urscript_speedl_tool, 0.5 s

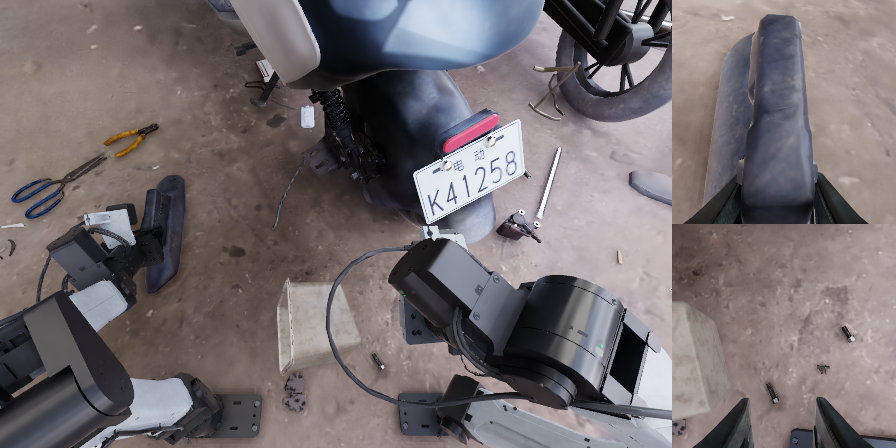R 125 456 141, -11 89 45, 99 7 9, 32. L -398 623 343, -5 50 86, 98 -13 13, 32. Camera 710, 1 86 51, 100 -1 0

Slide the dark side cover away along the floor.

speedl(in_tool([-0.008, -0.111, 0.018, 0.08, -0.15, 0.00]), a=5) # right
rq_move(174) # right
speedl(in_tool([0.000, -0.002, 0.000, 0.00, 0.00, 0.00]), a=5) # left
rq_move(229) # left
